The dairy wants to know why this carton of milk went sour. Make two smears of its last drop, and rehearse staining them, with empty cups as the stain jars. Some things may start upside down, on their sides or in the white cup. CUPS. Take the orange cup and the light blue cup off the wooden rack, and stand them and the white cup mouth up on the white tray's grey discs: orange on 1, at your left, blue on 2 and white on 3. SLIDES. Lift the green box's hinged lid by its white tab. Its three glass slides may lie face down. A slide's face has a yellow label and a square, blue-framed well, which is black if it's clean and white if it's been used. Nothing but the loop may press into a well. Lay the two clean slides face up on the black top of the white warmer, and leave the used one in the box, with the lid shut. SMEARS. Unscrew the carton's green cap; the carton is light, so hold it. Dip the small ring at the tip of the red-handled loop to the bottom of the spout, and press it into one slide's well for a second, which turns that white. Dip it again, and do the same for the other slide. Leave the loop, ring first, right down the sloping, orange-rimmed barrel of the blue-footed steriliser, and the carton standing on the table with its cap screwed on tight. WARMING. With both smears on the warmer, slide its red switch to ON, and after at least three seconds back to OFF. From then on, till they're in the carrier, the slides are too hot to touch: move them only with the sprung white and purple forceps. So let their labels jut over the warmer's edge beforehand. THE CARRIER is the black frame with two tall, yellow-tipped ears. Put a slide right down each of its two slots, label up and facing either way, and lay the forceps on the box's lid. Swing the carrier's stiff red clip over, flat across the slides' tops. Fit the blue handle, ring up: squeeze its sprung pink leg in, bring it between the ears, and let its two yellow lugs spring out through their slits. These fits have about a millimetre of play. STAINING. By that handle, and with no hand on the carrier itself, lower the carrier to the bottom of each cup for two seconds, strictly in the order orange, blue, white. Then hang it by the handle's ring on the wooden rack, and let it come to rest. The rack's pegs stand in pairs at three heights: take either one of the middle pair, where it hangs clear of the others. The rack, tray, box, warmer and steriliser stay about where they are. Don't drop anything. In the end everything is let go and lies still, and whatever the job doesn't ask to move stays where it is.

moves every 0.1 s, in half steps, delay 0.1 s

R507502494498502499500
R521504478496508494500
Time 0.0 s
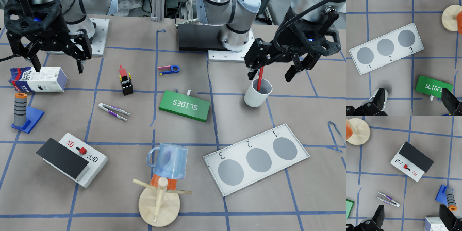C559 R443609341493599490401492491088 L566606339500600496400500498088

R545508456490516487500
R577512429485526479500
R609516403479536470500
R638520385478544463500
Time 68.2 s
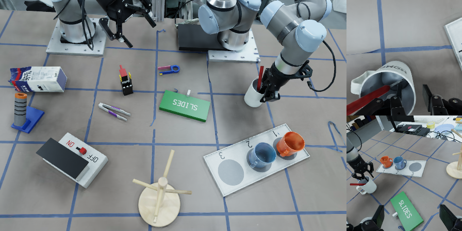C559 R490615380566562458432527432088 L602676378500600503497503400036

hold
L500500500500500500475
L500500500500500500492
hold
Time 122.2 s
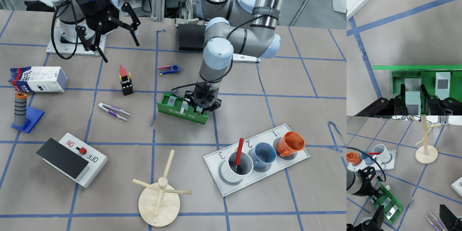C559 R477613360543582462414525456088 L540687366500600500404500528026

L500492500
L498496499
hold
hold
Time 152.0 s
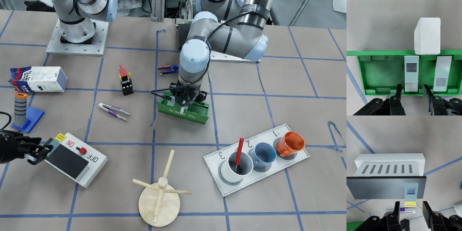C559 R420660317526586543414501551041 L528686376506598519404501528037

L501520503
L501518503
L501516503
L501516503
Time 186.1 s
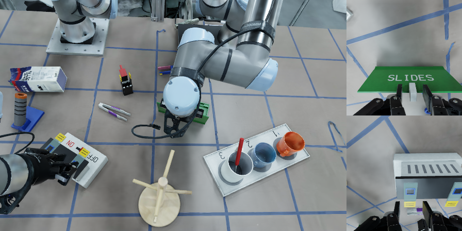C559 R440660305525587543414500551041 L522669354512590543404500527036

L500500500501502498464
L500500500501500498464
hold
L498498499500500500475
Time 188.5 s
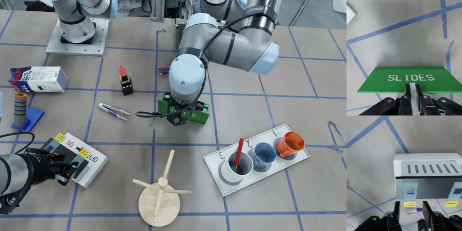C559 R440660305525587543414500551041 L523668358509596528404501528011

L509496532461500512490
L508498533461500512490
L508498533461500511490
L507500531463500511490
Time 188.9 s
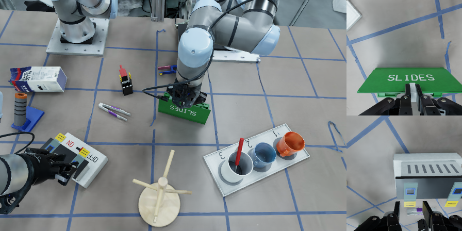C559 R440660305525587543414500551041 L524667362504599511404500528011

L507500526468500509490
L506500524471500508490
L504502523473500509490
L505502521474500507490
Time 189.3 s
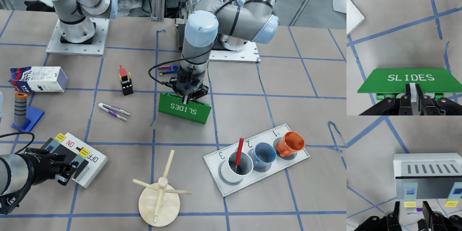C559 R440660305525587543414500551041 L525667365500600499404500527011

L505504521476500508490
L503504519476500506490
L502502516481500505490
L503502514483500504490
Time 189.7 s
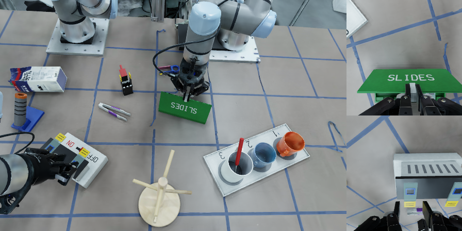C559 R440660305525587543414500551041 L526667367497599489404500527011

L501502513485500505490
L502504512485500505490
L502504512485500505490
L502504512488500504490
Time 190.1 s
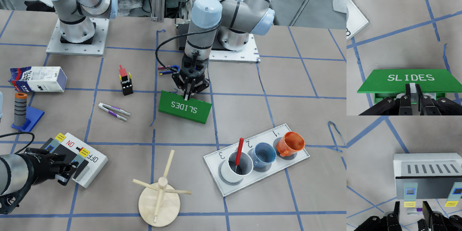C559 R440660305525587543414500551041 L526668369495598482404501527011

L501504509488500504490
L501502509490500503490
L502502507490500503490
L502502507490500503490
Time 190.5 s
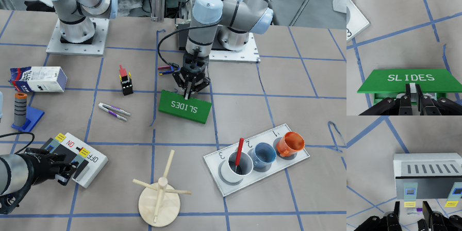C559 R440660305525587543414500551041 L526668370494597477404500527011

L502502507490500503490
L500502506493500502490
L500502504493500502490
L500502504493500502490
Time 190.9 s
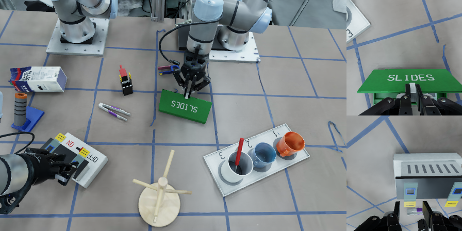C559 R440660305525587543414500551041 L527668371493596474404501527011

L500502506492500503490
L500504506492500503490
L500504506490500503490
L500504506490500503490
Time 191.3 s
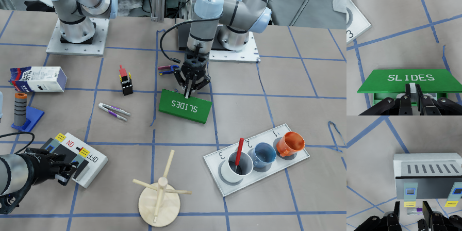C559 R440660305525587543414500551041 L527669371492595470404500527011

L500502504493500502490
hold
hold
hold
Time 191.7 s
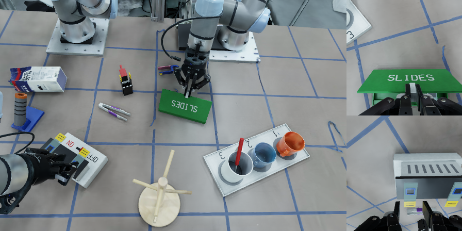C559 R440660305525587543414500551041 L527669372491594468404501527011

hold
hold
L500500500500500500525
L500500500500500500525
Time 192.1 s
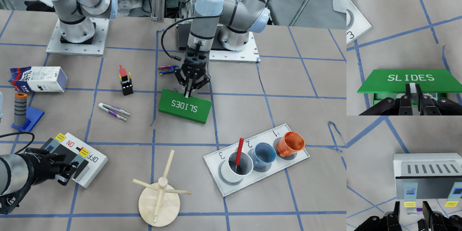C559 R440660305525587543414500551041 L527669372491594467404501527011

L500500500500500500525
L500500500500500500525
L500500500500500500521
hold
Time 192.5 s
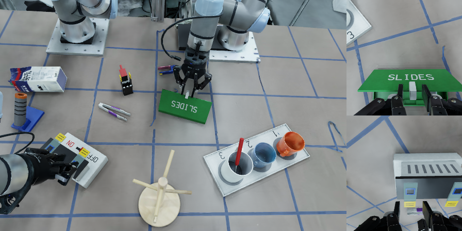C559 R440660305525587543414500551041 L527669372491594467404501527036

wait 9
L500490504
L503478510
L504468512
L502470512
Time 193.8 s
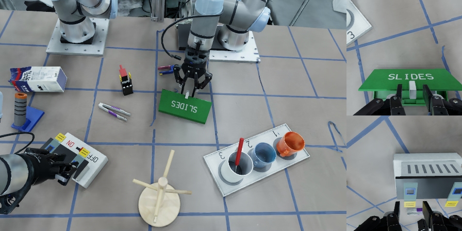C559 R440660305525587543414500551041 L527668373491594467404501527036

L502464512
L502462512
L502462512
L503470508
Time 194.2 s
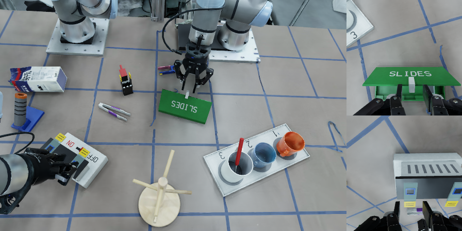C559 R440660305525587543414500551041 L528664374491594467404501527036

L502478505
L501486503
L500492500
L500496500
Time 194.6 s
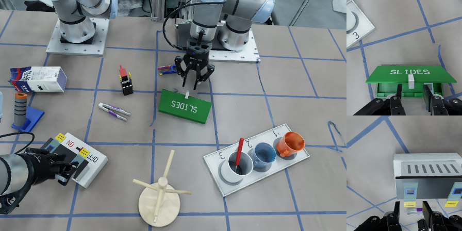C559 R440660305525587543414500551041 L528661375491594467404501527036

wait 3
L498498495503500499500
L497494486512500498500
L492488476524500494500
L491480468536500491500
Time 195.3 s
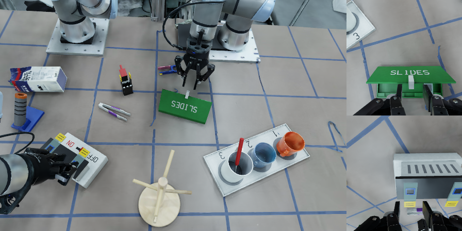C559 R440660305525587543414500551041 L528660374492595469404501527036

L490472466544500487500
L492468471544500487500
L494472478537500489500
L496480488527500491500
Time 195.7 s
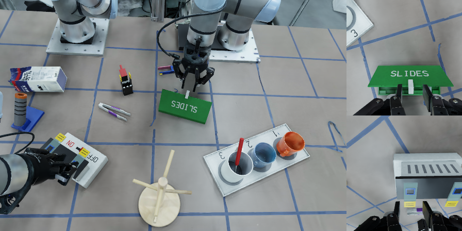C559 R440660305525587543414500551041 L527657371496599484404501527036

L498488493517500496500
L499494497510500497500
hold
hold
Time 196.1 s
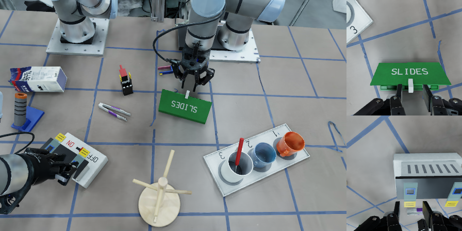C559 R440660305525587543414500551041 L526655369499600493404501527036

L498504499
L497508497510500497500
L497514492519500495500
L495520490532500491500
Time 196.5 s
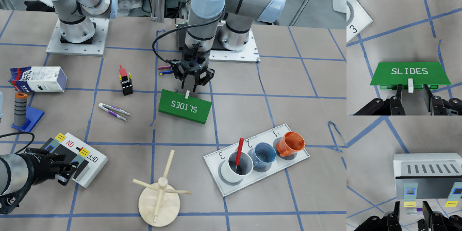C559 R440660305525587543414500551041 L526655369499600494404501527036

L496524488544500487500
L496526488553500485500
L496528488561500481500
L497526490568500480500
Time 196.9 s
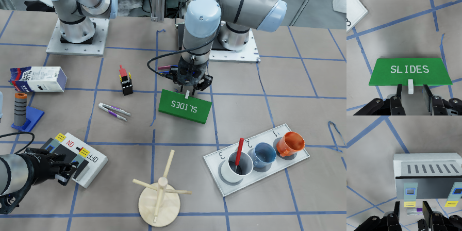C559 R440660305525587543414500551041 L526658368504599511404501528036

L498522493571500479500
L500518496573500479500
L501512498570500480500
L500506500566500481500
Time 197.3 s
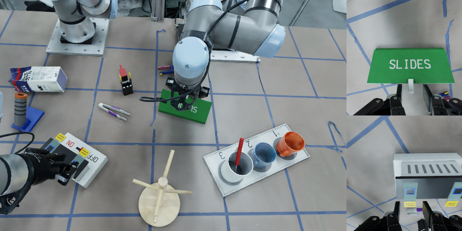C559 R440660305525587543414500551041 L525661367513589543404501528036

L502502501558500484500
L502498501548500487500
L502498501536500491500
L500498500524500494500
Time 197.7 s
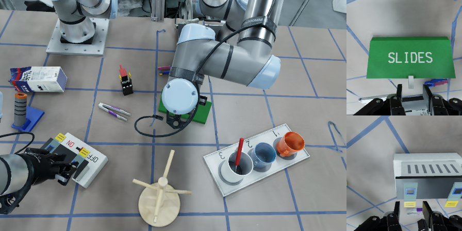C559 R440660305525587543414500551041 L525661367519576562404500528036

L500500500514500497500
L500500500507500498500
hold
hold
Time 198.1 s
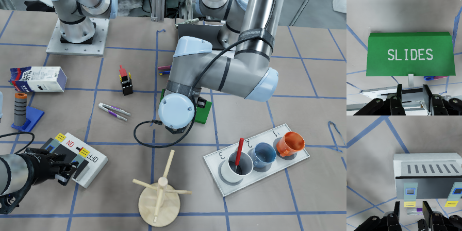C559 R440660305525587543414500551041 L525661367520572567404500528036

hold
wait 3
L502506505
L503512510501500498500
L505516515
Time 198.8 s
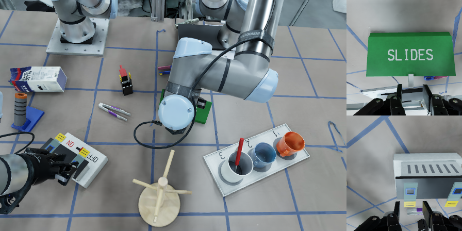C559 R440660305525587543414500551041 L525661367520572567404500528036

L504516517503500499500
L504516517
L504516517
L504514517503500499500
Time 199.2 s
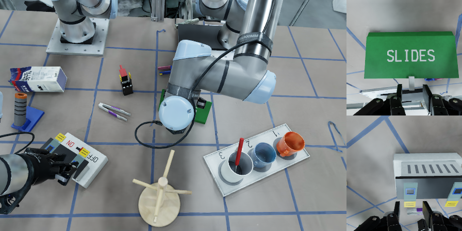C559 R440660305525587543414500551041 L526664369520571568404500528036

L503510514
L502510512
L502508512
L503508510
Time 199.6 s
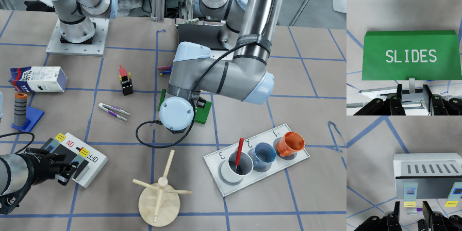C559 R440660305525587543414500551041 L526665370520570568404500528036

L503508510
L503506510
L501506509
L502504507
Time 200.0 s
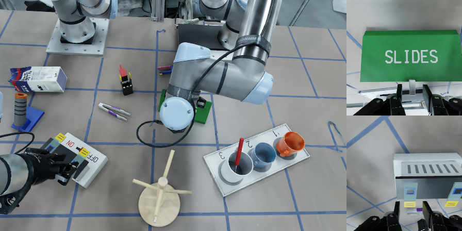C559 R440660305525587543414500551041 L527667371520570568404500528036

L502504507
L502504507
L502504507
L502504507
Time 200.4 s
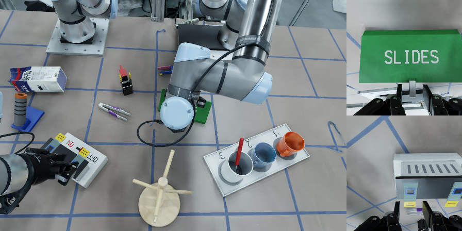C559 R440660305525587543414500551041 L527667372520570568404500528036

L502504507
L502504507
L502504507
L502504507
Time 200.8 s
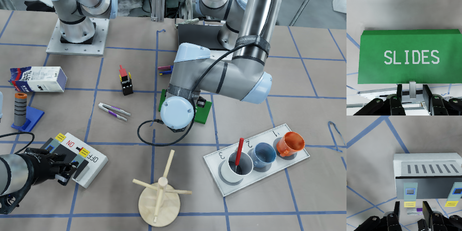C559 R440660305525587543414500551041 L527668372520570568404500528036

L502504507
L500502504
L500500504
hold
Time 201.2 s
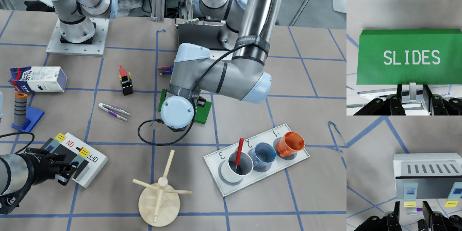C559 R440660305525587543414500551041 L527669373520570568404500528036

hold
hold
L499498502500500500464
L500500500500500500464
L500500500500500500464
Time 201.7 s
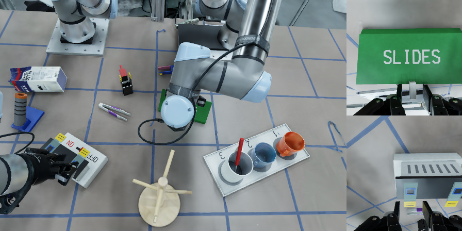C559 R440660305525587543414500551041 L527668373520570568404500528036

hold
L500500500500500500475
L500500500500500500490
L500500500500500500490
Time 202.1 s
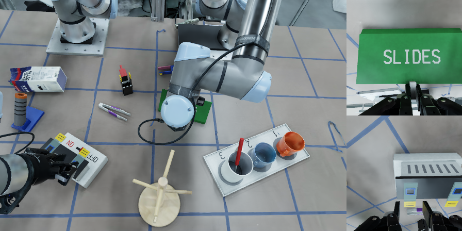C559 R440660305525587543414500551041 L527668373520570568404500528011

L500500500500500500490
L502504505493500502490
L504508512485500505490
L505514519473500509490
L509520527463500511490
L508518524466500510490
L509522527461500512490
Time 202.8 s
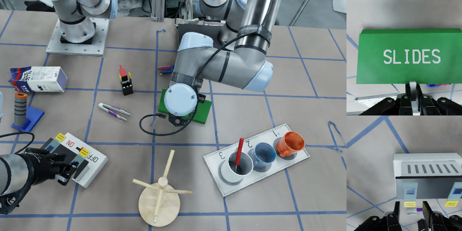C559 R440660305525587543414500551041 L528670376518577561404500528011

L508524529456500513490
L508524524461500511490
L508526524459500512490
L507528526456500513490
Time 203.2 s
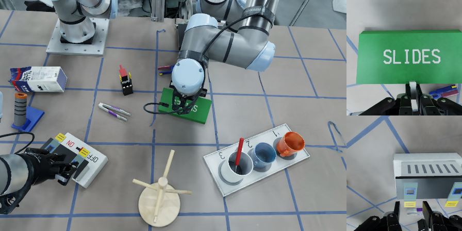C559 R440660305525587543414500551041 L529672379514587548404500528011

L506526522461500512490
L506530522456500513490
L506532522456500513490
L505528519461500512490
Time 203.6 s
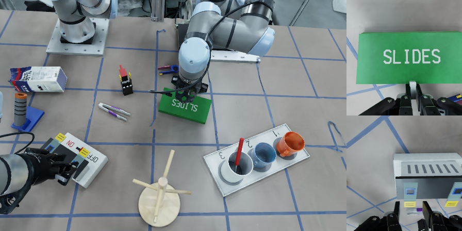C559 R440660305525587543414500551041 L530676382509595530404500528011

L506530517461500511490
L504528517461500511490
L505528515463500511490
L504524512468500509490
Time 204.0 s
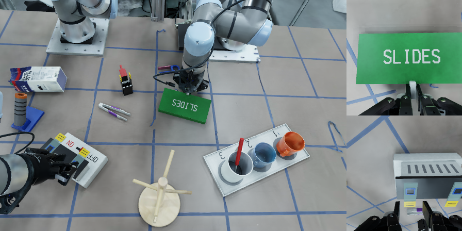C559 R440660305525587543414500551041 L530679384505599515404500528011

L503522510471500508490
L503522508474500507490
L502522507474500507490
L502520505476500508490
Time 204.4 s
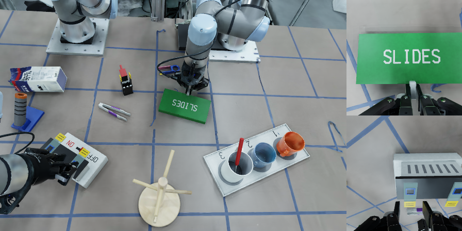C559 R440660305525587543414500551041 L531683385501600501404500528011

L502518505478500506490
L502514505483500506490
L501514503483500504490
L501512503485500505490
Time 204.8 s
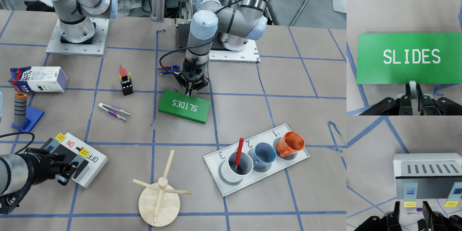C559 R440660305525587543414500551041 L531685386499600493404500527011

L501512503485500505490
L501512503485500505490
L501512503486500503490
L502510501488500504490
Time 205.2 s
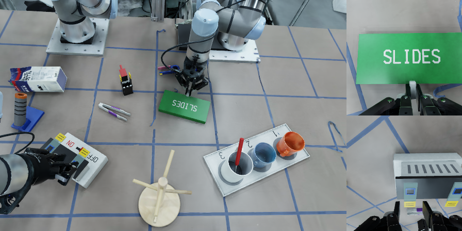C559 R440660305525587543414500551041 L531686386497599487404500527011

L502510501488500502490
L502510501490500503490
L502510501490500503490
L500510500490500503490
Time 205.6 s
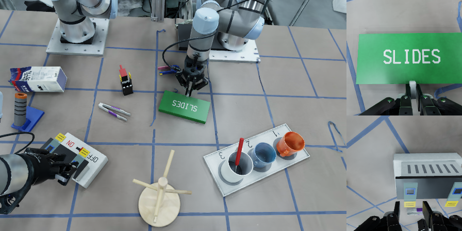C559 R440660305525587543414500551041 L531687386495598482404500527011

L500510500490500503490
L500510500492500503490
L500510500492500503490
L502508501492500503490
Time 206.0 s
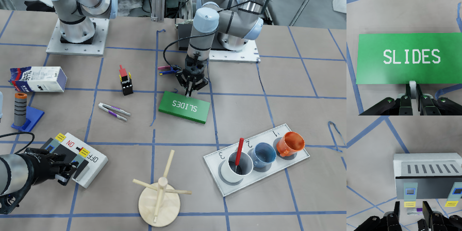C559 R440660305525587543414500551041 L531688386494597478404500527011

L502508501492500503490
L502508501490500503490
L502508501493500502490
L500506500
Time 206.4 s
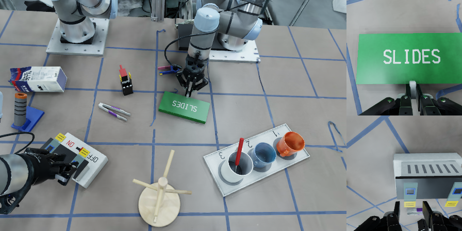C559 R440660305525587543414500551041 L531689387493597475404500527011

L500504500
hold
hold
hold
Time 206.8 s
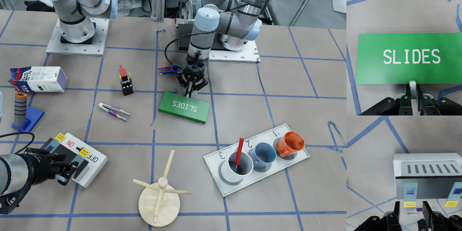C559 R440660305525587543414500551041 L531689387493596473404500527011

hold
L500502500500500500526
L500500500500500500526
L500500500500500500526
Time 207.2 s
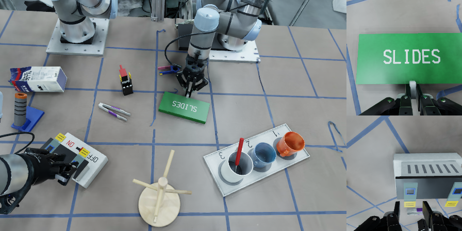C559 R440660305525587543414500551041 L531690387493596473404500527011

L500500500500500500526
L500500500500500500520
hold
hold
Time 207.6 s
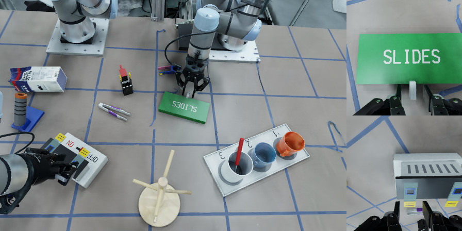C559 R440660305525587543414500551041 L531690387493596473404500527037

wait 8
L500488504
L502476507
L503466510
L503468510
L503464510
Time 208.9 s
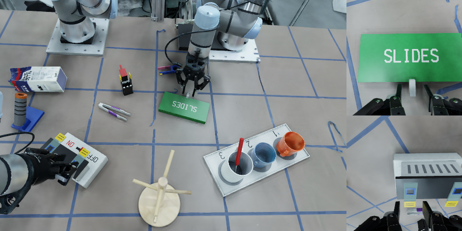C559 R440660305525587543414500551041 L531688387493596473404500527037

L503460510
L503460508
L502468505
L501478503
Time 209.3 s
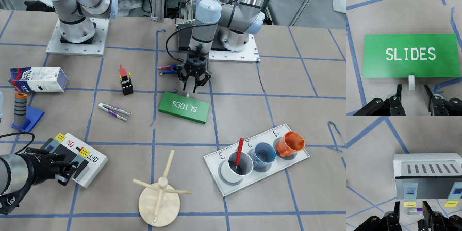C559 R440660305525587543414500551041 L532683389493596474404500527037

L500488500
L501492498
L501496498
hold
